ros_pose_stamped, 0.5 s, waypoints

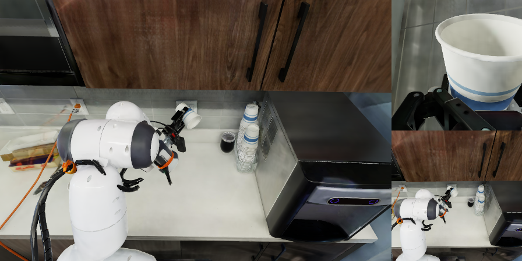R 684 -184 352, 76 -57 31, 36 -3 -93, 74. Camera -150 -208 1004, 73 -2 -68, -1 -100 2
pose: {position: {x: 0.6838, y: -0.1838, z: 0.3524}, orientation: {x: -0.212, y: 0.547, z: -0.686, w: 0.431}}
gripper: {position: 0.0735}

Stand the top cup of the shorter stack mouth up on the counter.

pose: {position: {x: 0.6834, y: -0.1246, z: 0.3213}, orientation: {x: -0.346, y: 0.519, z: -0.712, w: 0.323}}
gripper: {position: 0.0727}
